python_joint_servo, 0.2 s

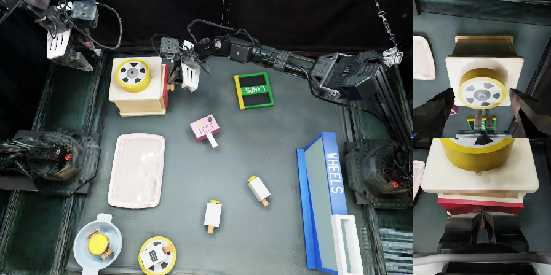R joints -30 47 -33 37 42 -53, 254 165 86, -6 71 -70, 100 8 0, 0. L joints 77 -24 28 -18 80 73, 231 356 220, 4 -32 -95, 100 9 1, 60. Camera -201 28 784, 36 2 -93, 4 -100 -1
right.servo_j([-0.524, 0.817, -0.581, 0.640, 0.727, -0.931])
right.gripper.move(0.000)
left.servo_j([1.347, -0.427, 0.489, -0.309, 1.392, 1.275])
left.gripper.move(0.060)

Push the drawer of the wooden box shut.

right.servo_j([-0.519, 0.825, -0.596, 0.627, 0.729, -0.914])
left.servo_j([1.349, -0.426, 0.486, -0.313, 1.392, 1.277])
left.gripper.move(0.061)
